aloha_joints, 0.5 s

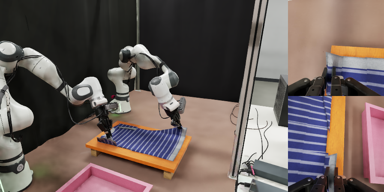R joints -28 -38 94 -141 11 143 50, 297 -137 152, 46 -21 -86, 4 -96 26, 11. L joints -39 40 -1 -83 34 122 -62, 635 141 153, 35 31 -88, 12 -95 -29, 12. Camera 948 -1052 768, -40 86 -32, 91 42 0
[-0.685, 0.690, -0.019, -1.446, 0.593, 2.129, -1.085, 0.13, -0.492, -0.659, 1.640, -2.461, 0.197, 2.489, 0.870, 0.13]

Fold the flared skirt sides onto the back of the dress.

[-0.774, 0.911, -0.022, -1.139, 0.649, 1.985, -0.905, 0.04, -0.772, -0.818, 1.909, -2.114, 0.172, 2.221, 0.928, 0.04]
